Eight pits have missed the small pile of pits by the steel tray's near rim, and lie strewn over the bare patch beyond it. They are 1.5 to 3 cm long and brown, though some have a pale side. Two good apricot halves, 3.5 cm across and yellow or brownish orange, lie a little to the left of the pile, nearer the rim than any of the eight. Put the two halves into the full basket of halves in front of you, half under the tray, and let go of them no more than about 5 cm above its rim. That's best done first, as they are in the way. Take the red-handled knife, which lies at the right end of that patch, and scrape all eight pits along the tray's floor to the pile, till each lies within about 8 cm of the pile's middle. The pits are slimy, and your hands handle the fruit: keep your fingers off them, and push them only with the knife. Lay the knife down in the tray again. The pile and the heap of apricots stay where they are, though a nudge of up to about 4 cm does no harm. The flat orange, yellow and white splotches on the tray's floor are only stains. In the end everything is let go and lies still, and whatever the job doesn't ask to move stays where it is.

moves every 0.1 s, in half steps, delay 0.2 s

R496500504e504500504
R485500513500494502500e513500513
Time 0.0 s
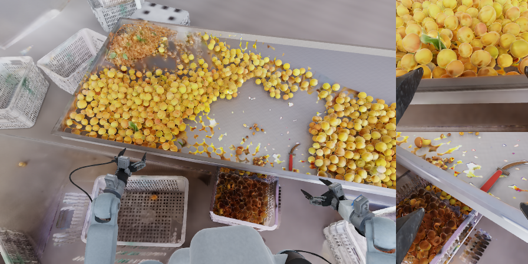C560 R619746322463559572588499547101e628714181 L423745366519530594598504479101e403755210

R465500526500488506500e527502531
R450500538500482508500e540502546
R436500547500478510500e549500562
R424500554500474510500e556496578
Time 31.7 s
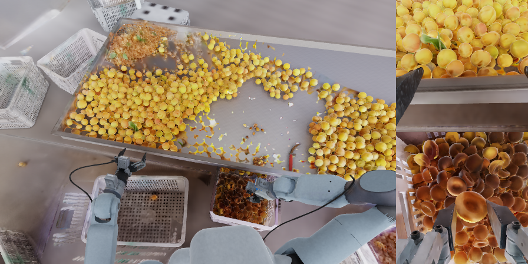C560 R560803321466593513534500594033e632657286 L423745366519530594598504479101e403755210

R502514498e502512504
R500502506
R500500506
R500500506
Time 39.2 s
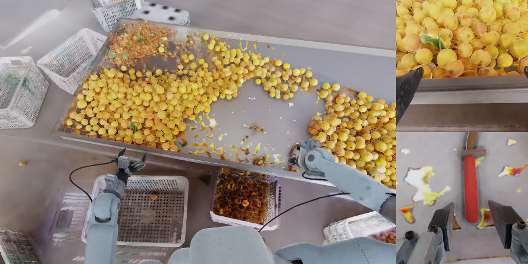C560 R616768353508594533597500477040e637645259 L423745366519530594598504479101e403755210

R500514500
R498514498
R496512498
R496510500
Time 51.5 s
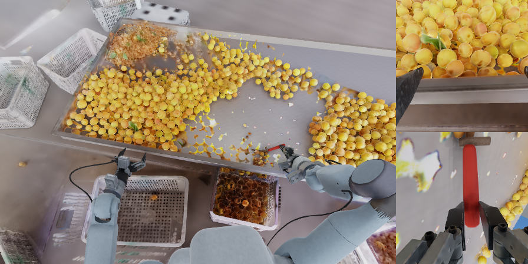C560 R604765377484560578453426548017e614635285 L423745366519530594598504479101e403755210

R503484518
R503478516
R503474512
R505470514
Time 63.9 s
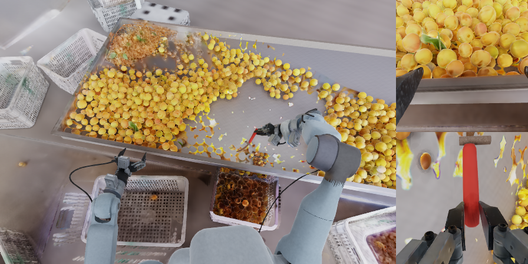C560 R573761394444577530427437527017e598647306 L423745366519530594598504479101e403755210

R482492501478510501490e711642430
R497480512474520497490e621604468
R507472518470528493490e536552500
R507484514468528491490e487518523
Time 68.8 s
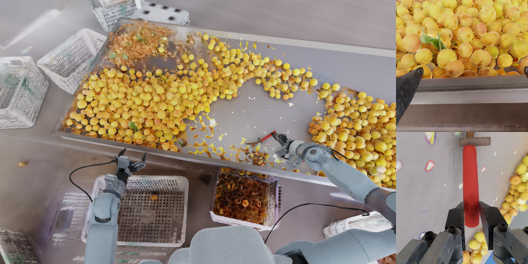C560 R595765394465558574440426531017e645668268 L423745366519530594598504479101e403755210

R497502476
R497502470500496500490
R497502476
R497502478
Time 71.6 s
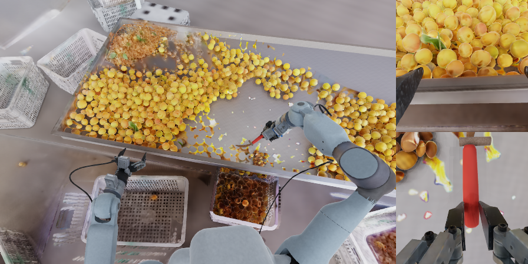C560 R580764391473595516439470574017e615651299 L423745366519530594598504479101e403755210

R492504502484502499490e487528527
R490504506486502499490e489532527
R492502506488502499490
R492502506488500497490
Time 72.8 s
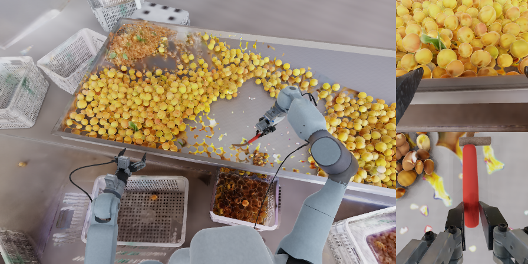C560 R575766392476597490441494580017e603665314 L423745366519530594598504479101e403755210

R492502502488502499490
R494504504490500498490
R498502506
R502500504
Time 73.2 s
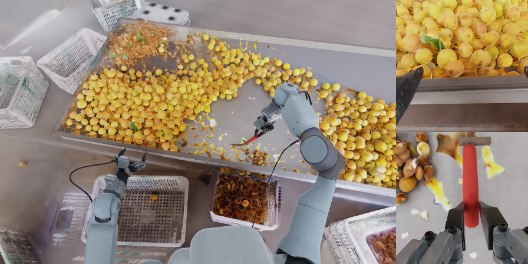C560 R574767392477596483441500581017e599669318 L423745366519530594598504479101e403755210

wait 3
R498506500
R498512500
R498516500498500502490
R500514500
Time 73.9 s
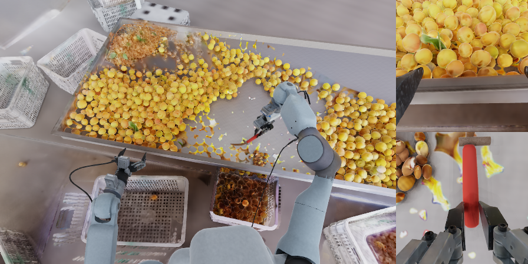C560 R574768392477596483442500581017e597671319 L423745366519530594598504479101e403755210

R502512502
R500510502500500502490
R498508500
R498508500
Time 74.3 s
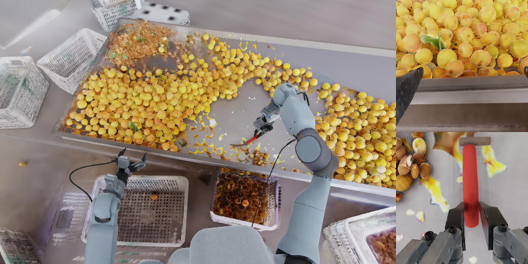C560 R574770392476595482441500581017e597673319 L423745366519530594598504479101e403755210

R500508502
R502512500
R500510500498500502490
R500510500
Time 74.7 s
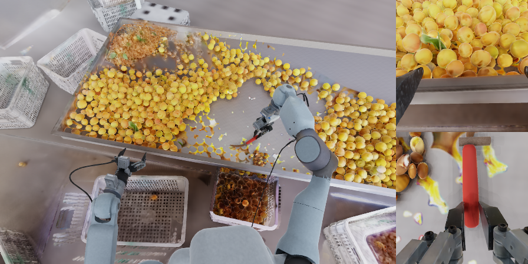C560 R574772392476595482442500581017e597675320 L423745366519530594598504479101e403755210

R500510502
R498510502
R498510502
R498510500
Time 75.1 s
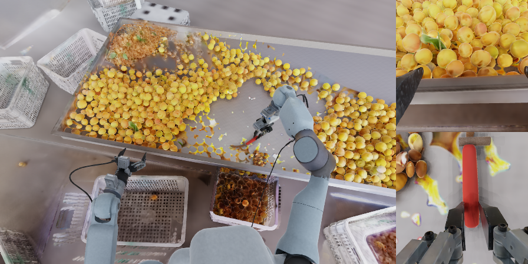C560 R574774392475595481442501581017e596677320 L423745366519530594598504479101e403755210

R500506500502500500517
R500504500500500500517
R502500498500500500515
R502502500500500500505
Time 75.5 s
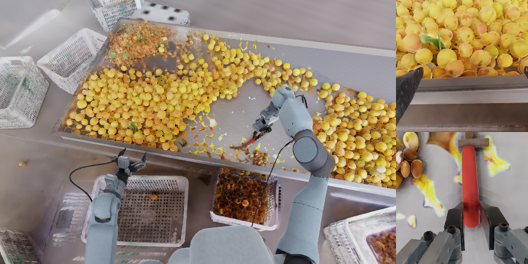C560 R574775392475595482441500581028e596677320 L423745366519530594598504479101e403755210

hold
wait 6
R500488500500500500506
R502476500500500500506
R502466500
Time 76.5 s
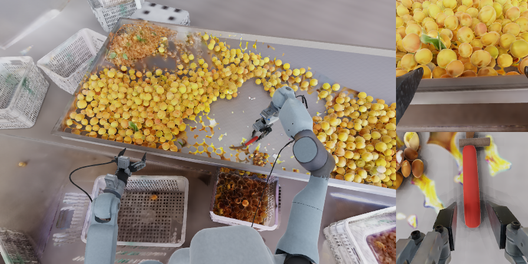C560 R574775392475595481441500581034e597677320 L423745366519530594598504479101e403755210

R500472500
R498474498500504502506
R500472496498508504506
R502468496498510504505
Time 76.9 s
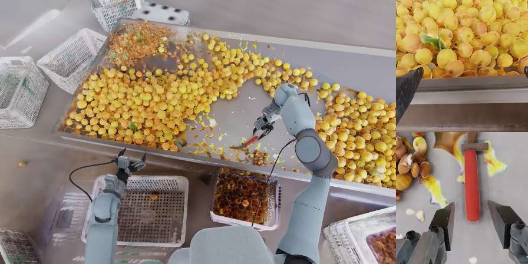C560 R574770392475595482442500581039e597674319 L423745366519530594598504479101e403755210

R502470498498510504500
R502470496498510506508
R508472496496514506507
R510472494496516506505e498470492
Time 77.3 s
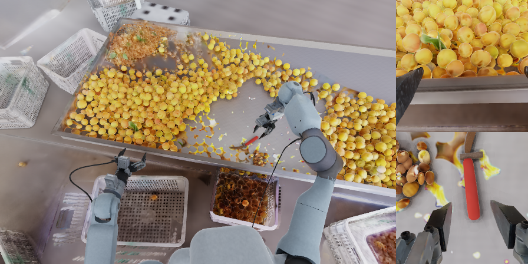C560 R574763392469594483448499586046e599670318 L423745366519530594598504479101e403755210

R514472493496514502500
R508480494496508502500
R506480494496510504507
R508478492496512504507
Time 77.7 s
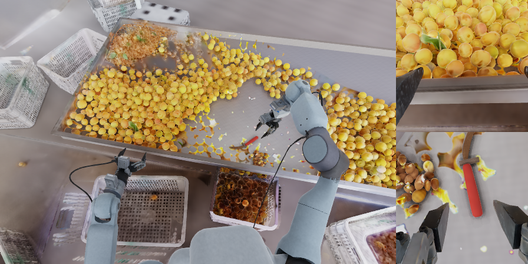C560 R576758391464592484457499590051e600666316 L423745366519530594598504479101e403755210

R510472494496514504505
R510474494496512504500
R508478494496512504500
R506478494496512506500
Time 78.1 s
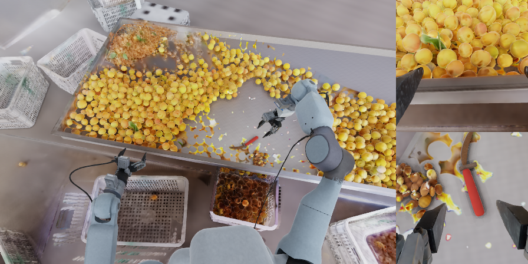C560 R577753390458590486466499594057e601662314 L423745366519530594598504479101e403755210

R506488496496506504500
R504496496
hold
hold
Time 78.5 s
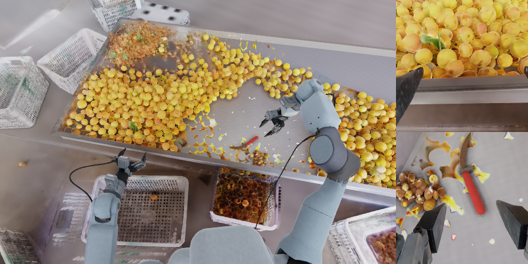C560 R578750389455589487471499596057e602659312 L423745366519530594598504479101e403755210

hold
hold
hold
hold
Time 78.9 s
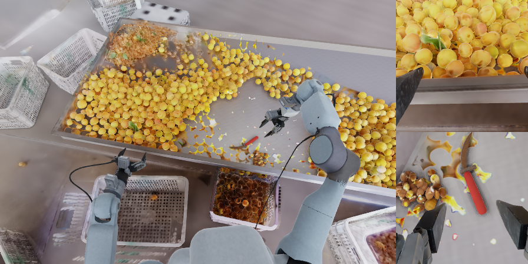C560 R578750389455589487471499596057e601659312 L423745366519530594598504479101e403755210

hold
hold
hold
hold
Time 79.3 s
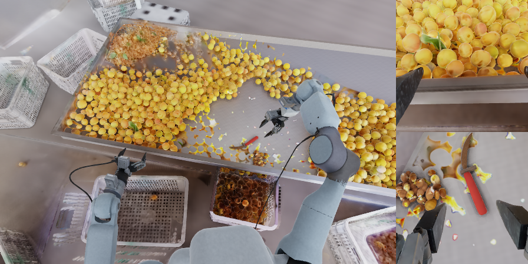C560 R578750389456589487471499596057e601659312 L423745366519530594598504479101e403755210

hold
hold
hold
hold
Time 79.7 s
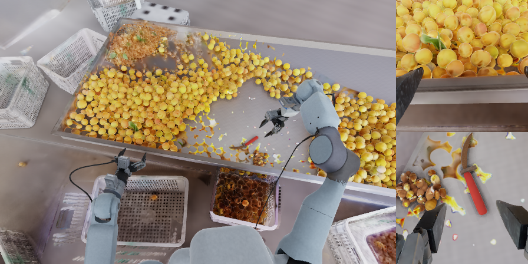C560 R578750389456589487471499596057e601659312 L423745366519530594598504479101e403755210

hold
hold
hold
hold
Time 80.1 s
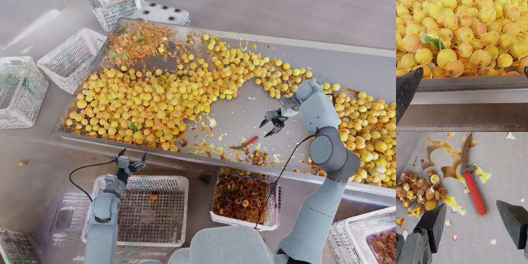C560 R578750389456589487471499596057e601659312 L423745366519530594598504479101e403755210

done
